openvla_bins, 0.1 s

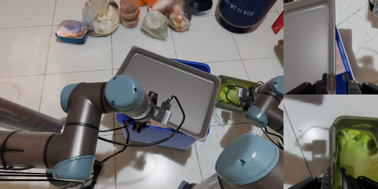R 504 52 1004, 4 27 96, 25 -94 25, 19. L 28 76 713, 21 27 94, -43 89 -15, 34. Camera 1016, 1 -45 -89

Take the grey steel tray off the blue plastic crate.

128 128 128 128 128 128 56 128 128 129 128 128 128 98
